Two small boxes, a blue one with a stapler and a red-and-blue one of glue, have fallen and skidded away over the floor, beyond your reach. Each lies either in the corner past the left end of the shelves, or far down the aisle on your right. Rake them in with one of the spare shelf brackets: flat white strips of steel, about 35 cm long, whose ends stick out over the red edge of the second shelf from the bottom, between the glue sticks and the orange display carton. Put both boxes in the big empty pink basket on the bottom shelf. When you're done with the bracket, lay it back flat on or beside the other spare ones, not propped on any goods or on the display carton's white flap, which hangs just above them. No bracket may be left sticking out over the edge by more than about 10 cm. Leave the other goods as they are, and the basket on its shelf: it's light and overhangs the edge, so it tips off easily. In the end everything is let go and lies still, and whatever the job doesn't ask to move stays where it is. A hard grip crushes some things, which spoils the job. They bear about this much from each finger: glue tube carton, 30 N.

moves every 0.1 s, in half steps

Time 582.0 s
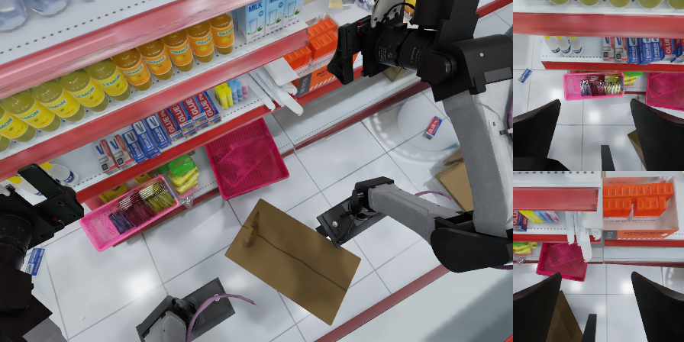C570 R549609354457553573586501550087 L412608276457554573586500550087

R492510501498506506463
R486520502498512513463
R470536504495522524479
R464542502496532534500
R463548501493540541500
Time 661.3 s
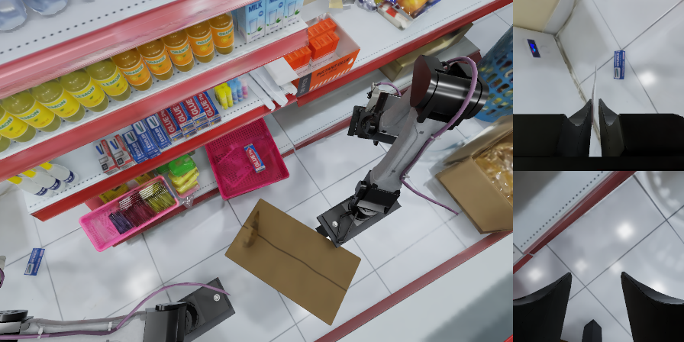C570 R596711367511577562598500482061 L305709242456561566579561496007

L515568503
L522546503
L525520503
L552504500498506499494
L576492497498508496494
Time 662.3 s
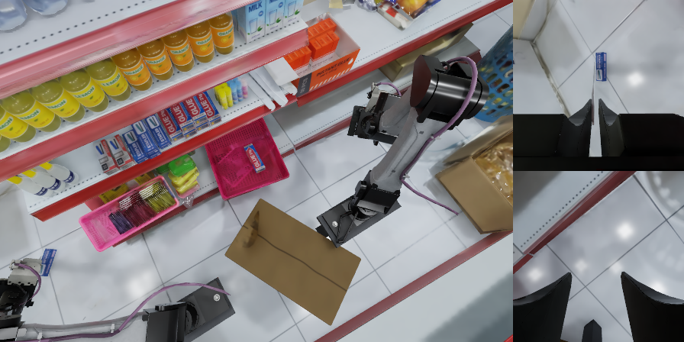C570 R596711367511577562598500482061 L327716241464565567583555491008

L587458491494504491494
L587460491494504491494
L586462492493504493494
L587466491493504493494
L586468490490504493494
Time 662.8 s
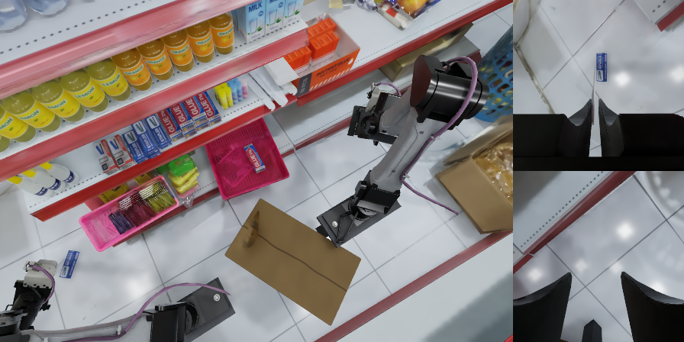C570 R596711367511577562598500482061 L345711240471569566587548488008

L587468488490502493494
L588470486489502492494
L585472487489502492494
L585474487489502492494
L587476488489502492494
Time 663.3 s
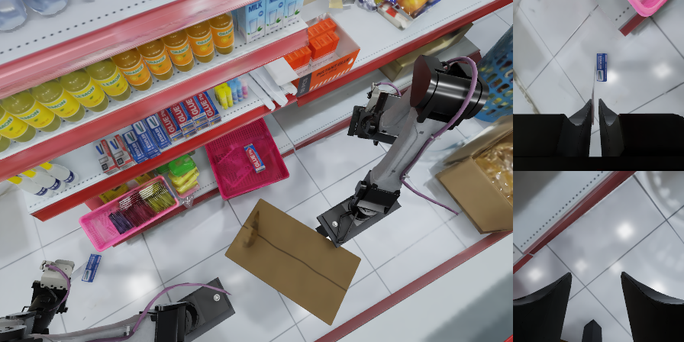C570 R596711367511577562598500482061 L363707239478574564591540486007

L577478488490502493494
L567482488491502496494
L562484488491502496494
L567486488491502496494
L567486488489502495494
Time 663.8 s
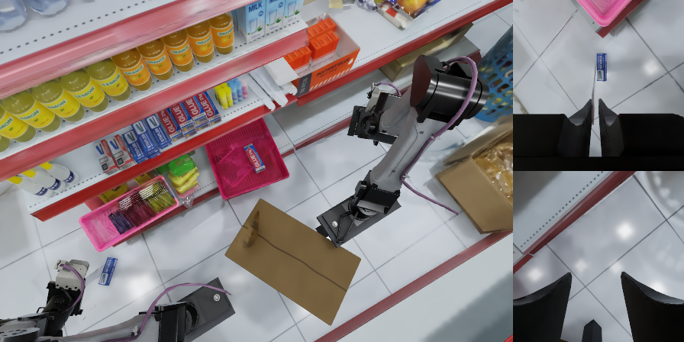C570 R596711367511577562598500482061 L376705238482577562593534484007

L556488490491500496494
L543488491492500497494
L512480496494502498494
L488474499494502498494
L474452502
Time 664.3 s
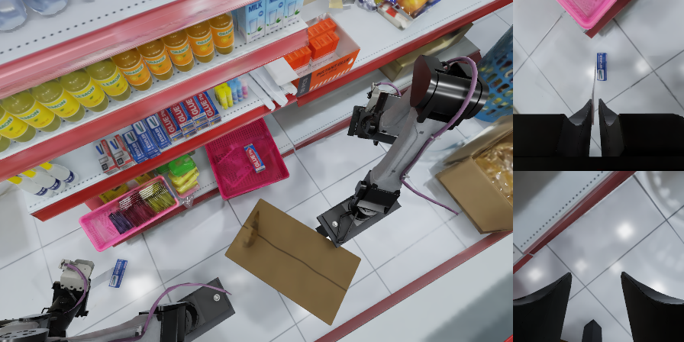C570 R596711367511577562598500482061 L381703237486578560594529484007

L466434503495502507494
L470402504496500509494
L469376505496502509494
L474400506496502512494
L477440505497502515494
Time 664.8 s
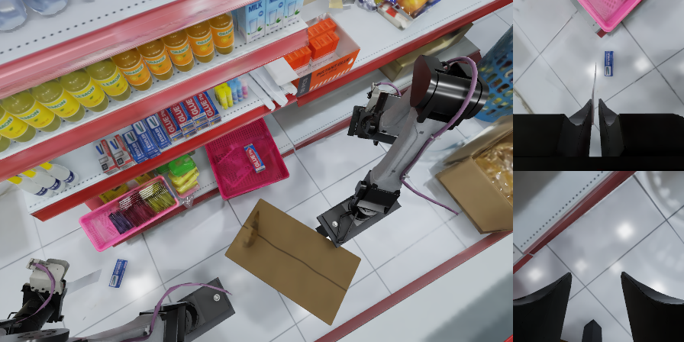C570 R596711367511577562598500482061 L376688237486579559595528484007

L494476505497502508494
L501486506
L501486506
L501486506
L502486504
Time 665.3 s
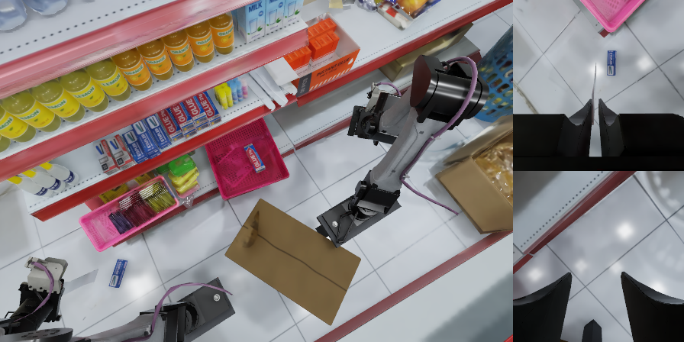C570 R596711367511577562598500482061 L375686237485579559594530484007

L500490503
L502496501
L504502501
L504502501
hold
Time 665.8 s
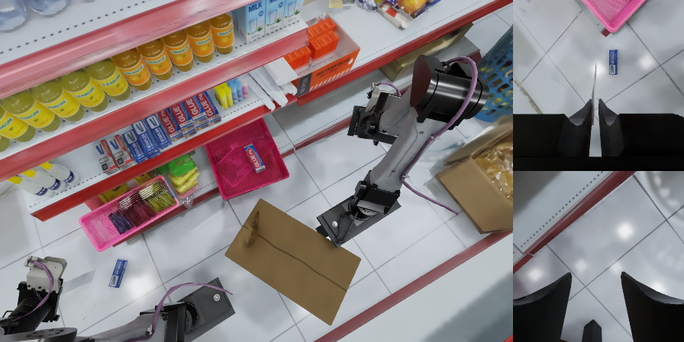C570 R596711367511577562598500482061 L375685238484579559593531483007

hold
hold
hold
hold
L503502500
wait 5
L513496502498502499494
L529490504495504497494
L549478507491510496494
L562468509486512495494
L565466509485514497494
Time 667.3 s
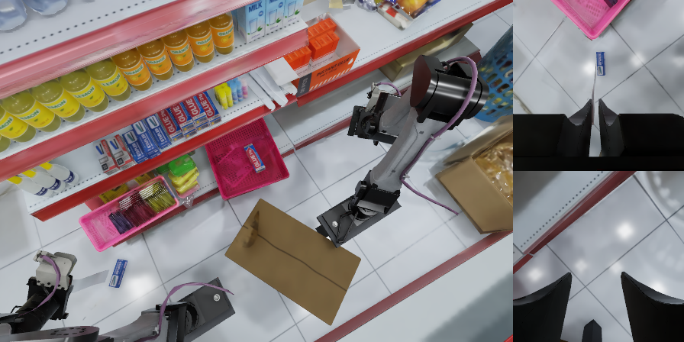C570 R596711367511577562598500482061 L385681240491582556594525479007

L564468511484516498494
L565472512487516498494
L565472512487518498494
L567472513490518497494
L564472516491518499494
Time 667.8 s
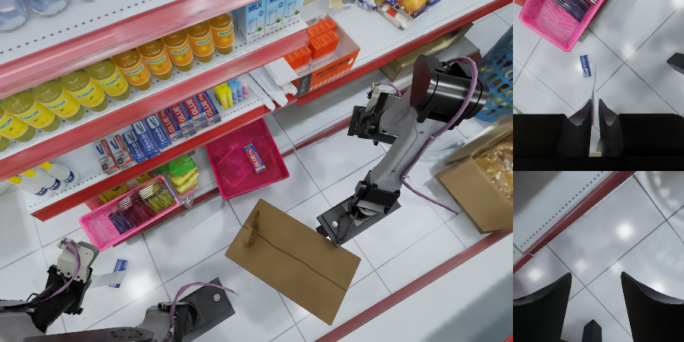C570 R596711367511577562598500482061 L401673243501586550592519467007

L565472519492518497494
L565472522495518497494
L566472525498518496494
L566474525499516494494
L565472526500514493494
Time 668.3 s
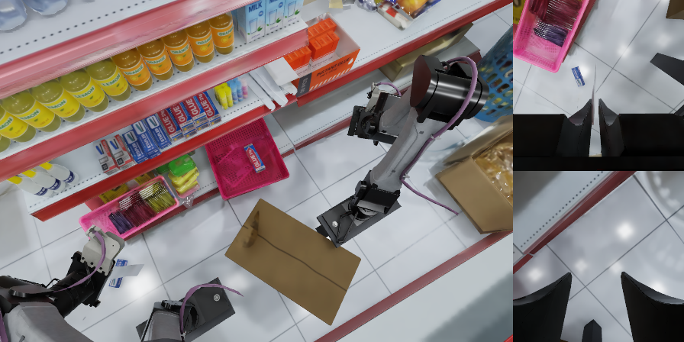C570 R596711367511577562598500482061 L417666248510587548587516453007

L566472527503514492494
L567470530503514492494
L567468533507516493494
L569466534509516491494
L566462535511514491494
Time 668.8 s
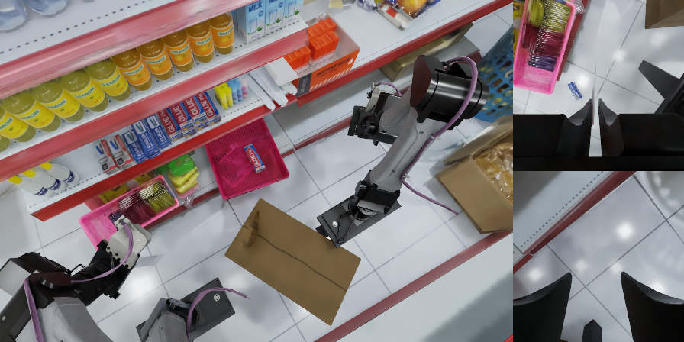C570 R596711367511577562598500482061 L432659254520586547580514441007

L567458537512514489494
L566454539514516490494
L564450541516516492494
L564446541519516491494
L566444539520516489494
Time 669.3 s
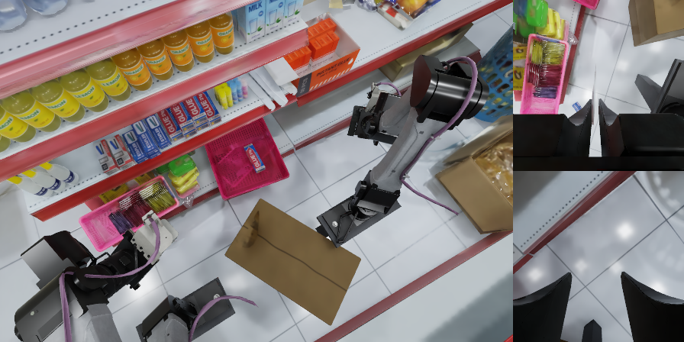C570 R596711367511577562598500482061 L447653259531581550570516430007

L567442537520516489494
L580432542524522487494
L591424547528526488494
L588424545529526486494
L579432537525520486494
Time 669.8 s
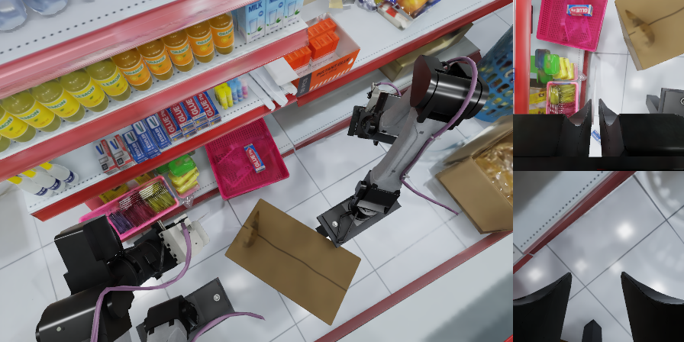C570 R596711367511577562598500482061 L463643266543572554555527421007

L572436534523518485494
L570438532522518486494
L569438531524518487494
L567436533527518490494
L565438533527516492494
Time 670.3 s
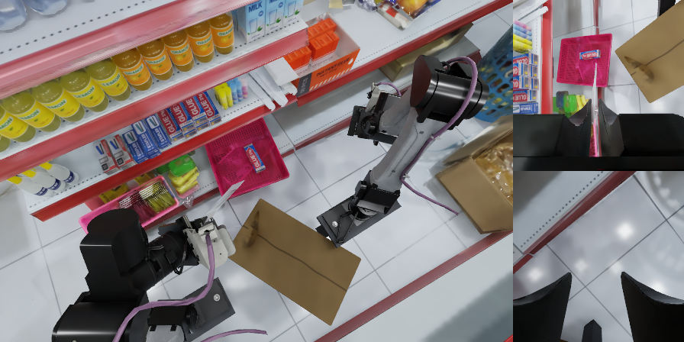C570 R596711367511577562598500482061 L480631273560555558540542418007

L562444534526514494494
L559448534526510494494
L557452538528508495494
L556462539528506498494
L555472544527504500494
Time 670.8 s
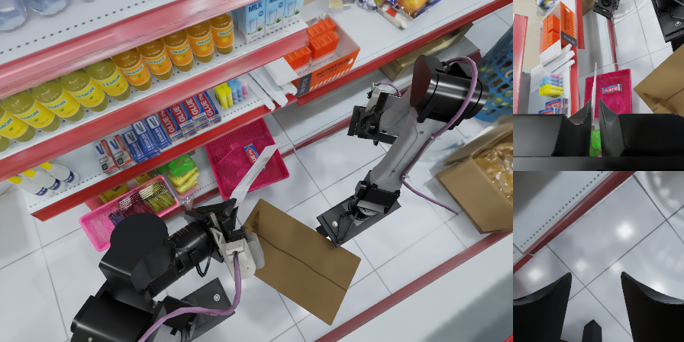C570 R596711367511577562598500482061 L496618278572536560531561427007

L555482551528500502494
L553486557531498505494
L551492563532492510494
L549496569534488514494
L546504577535482517494
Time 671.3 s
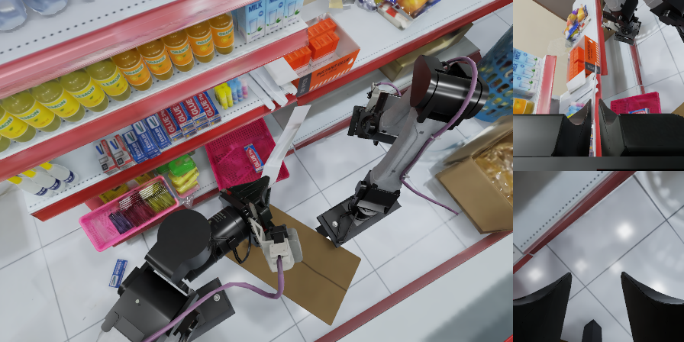C570 R596711367511577562598500482061 L511612287576520562528576441007

L540512582535478520494
L535528586530472524494
L529530587529470525494
L523534582525470527494
L517542583522466528494
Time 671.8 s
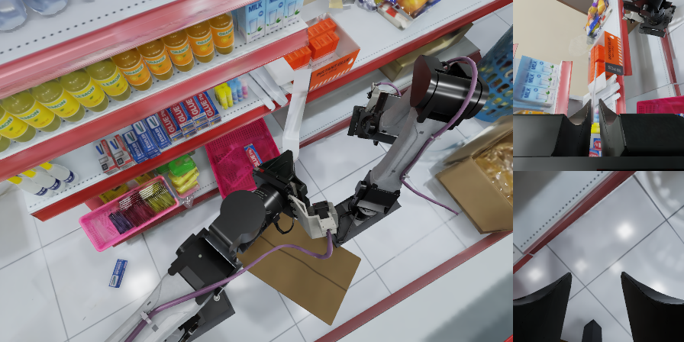C570 R596711367511577562598500482061 L521617302566515573524588459007

L517540583522466525494
L515538579520466524494
L506524561515472520494
L504508554514476515494
L506490551517478510494
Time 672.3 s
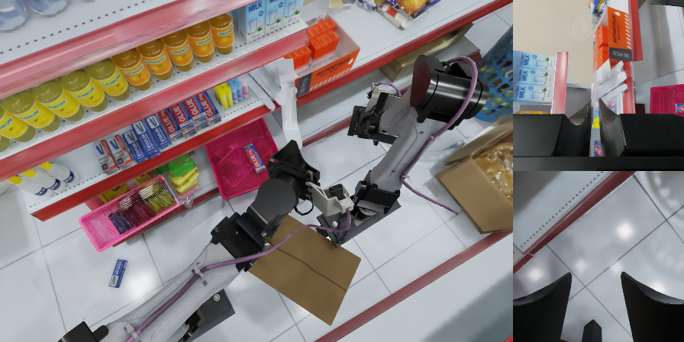C570 R596711367511577562598500482061 L525627313554517583518593469007

L509490550516480509494
L507498542512482511494
L505496538511484508494
L506490533511486505494
L507490532511488505494
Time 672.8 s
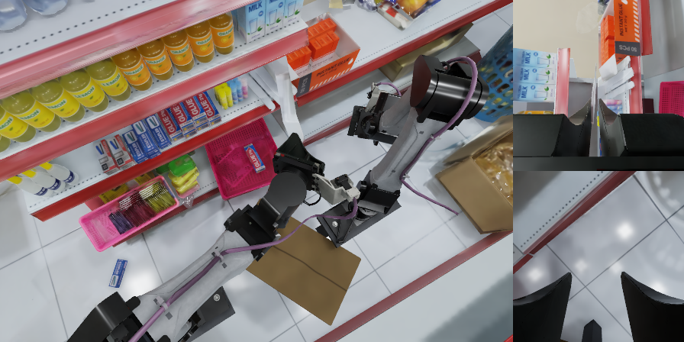C570 R596711367511577562598500482061 L526629318547516587515595474007

L507492532509488504494
L508492530509488504494
L506492529509488504494
L505488523508490503494
L503486520508492503494
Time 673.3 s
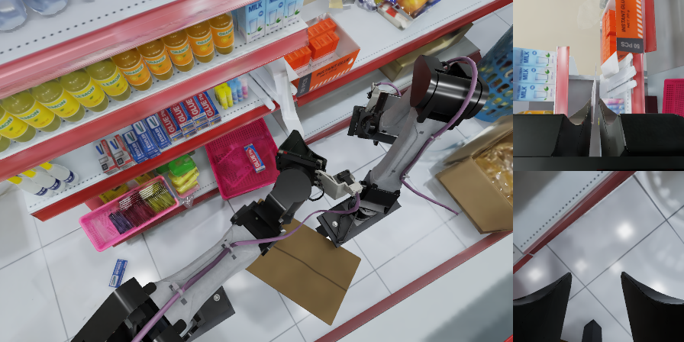C570 R596711367511577562598500482061 L527631320544516588513596476007

L505484518507494500494
L506484516507494500494
L506486516507494500494
L506486516506494502494
L502490511
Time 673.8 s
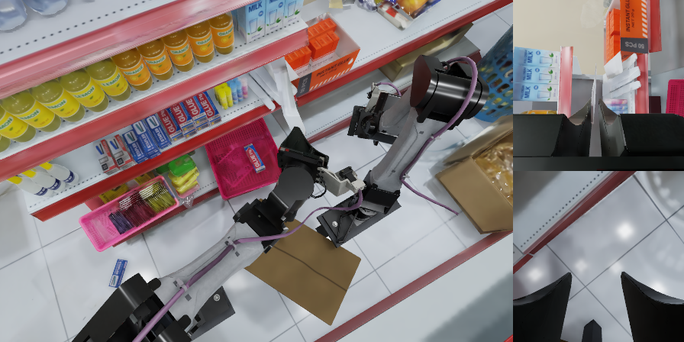C570 R596711367511577562598500482061 L527629322542514590514597479007

L501494506
hold
hold
hold
L507514525505492503494
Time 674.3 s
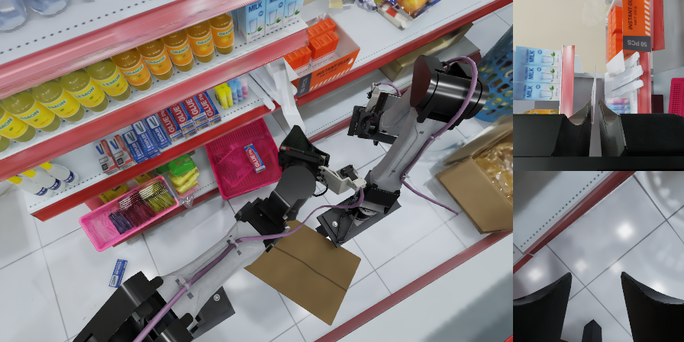C570 R596711367511577562598500482061 L527629322541513590513597480007

L513532548509484509494
L515554562508478516494
L507566563508474520494
L498558565511470520494
L494552564512470518494
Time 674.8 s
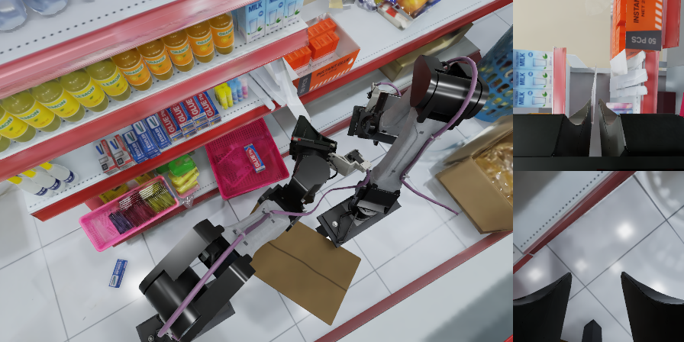C570 R596711367511577562598500482061 L532639336528507596509599490007

L485556563509468519494
L479564561507468517494
L475566560506466516494
L465570561504468515494
L456570559502470511494
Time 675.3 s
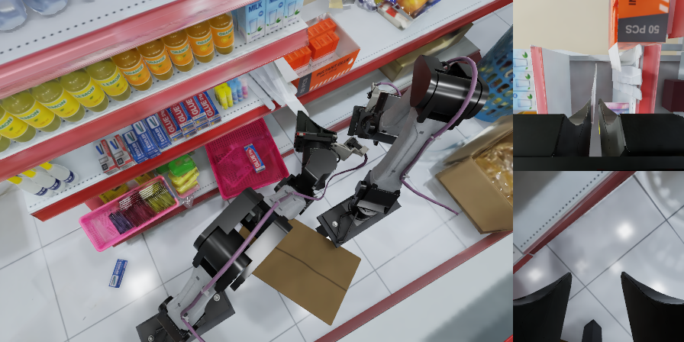C570 R596711367511577562598500482061 L533651347510502599501600498007

L456562552501476508494
L455560549500482507494
L460556546499488504494
L464552541499492504494
L470548535498494503494
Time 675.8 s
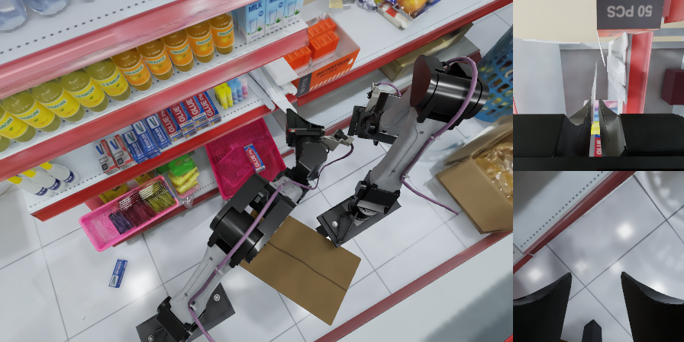C570 R596711367511577562598500482061 L527662356500501600499600499007

L478542531
L486536527
L488528521
L492526519
L495522518
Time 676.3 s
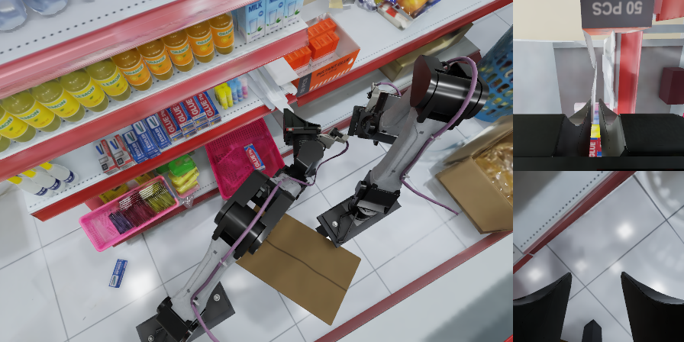C570 R596711367511577562598500482061 L526667360498501600498600499007

L496522519
L495524518
L495526518496504502494
L495528518495504504494
L494524515495504504494
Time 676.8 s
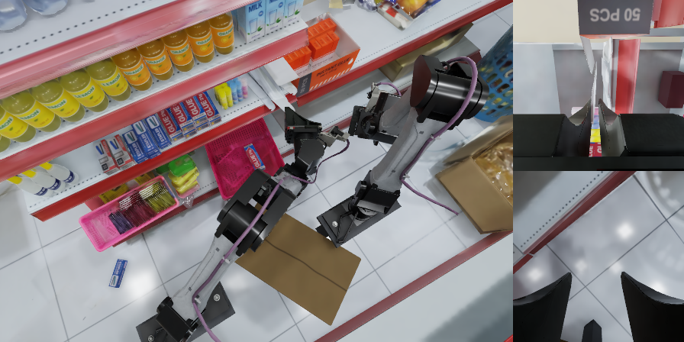C570 R596711367511577562598500482061 L527668362499500600499600500007

L492522511495502504494
L491520509
L491518509
L490520507
L490520507
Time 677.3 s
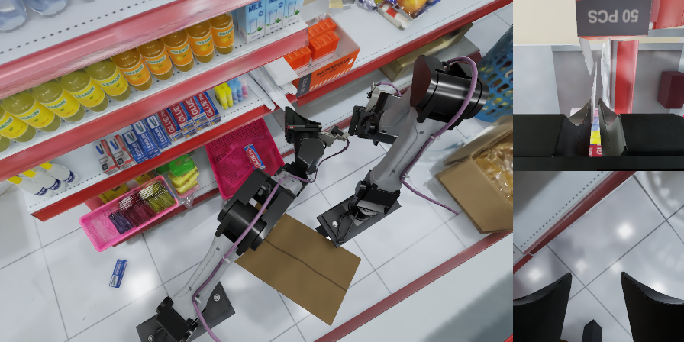C570 R596711367511577562598500482061 L527669362499500600499600500007

L491518506
L494512505
L499506502
hold
hold
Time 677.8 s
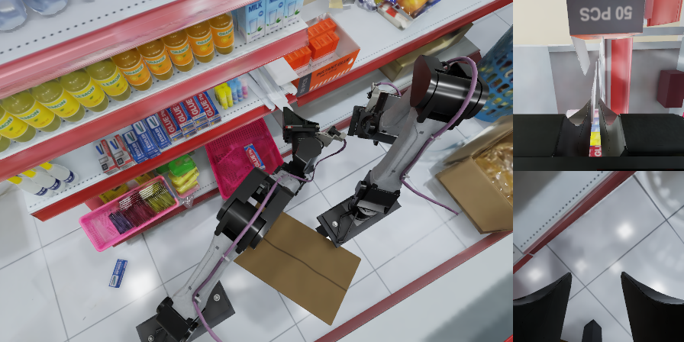C570 R596711367511577562598500482061 L526670363499502600497600498007

hold
hold
hold
L498502499500500500540
L498502499500500500540
L500502497500500500540
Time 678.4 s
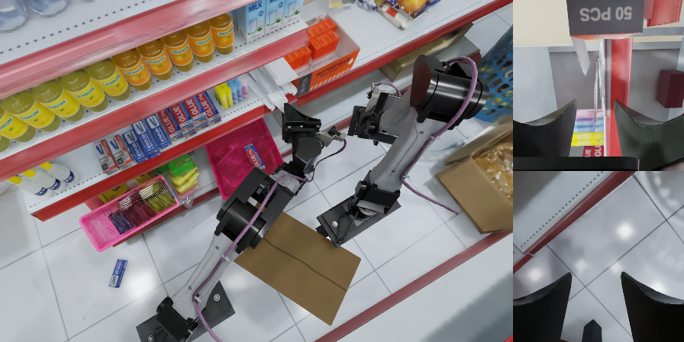C570 R596711367511577562598500482061 L526670363500502600497600498049

L498502499500500500525
L498502499500500500519
L498502499500500500507
hold
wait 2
L505488472501500498500
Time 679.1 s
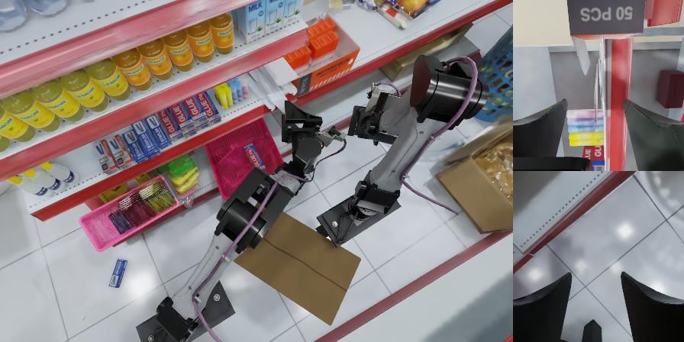C570 R596711367511577562598500482061 L526671363500502600498600498070

L508474447504500498500
L512458435
L509436425504500491500
L497418422506498485500
L479422419504494481500
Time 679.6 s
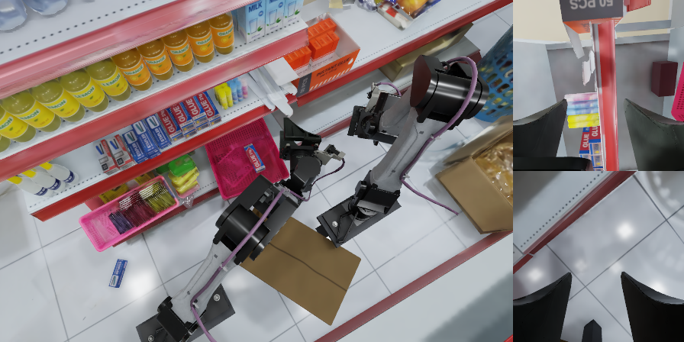C570 R596711367511577562598500482061 L524673349501506600495600494070

L482438443504494481500
L466454451499492480500
L449464454496492478500
L434466451493492475500
L454462468497492476500
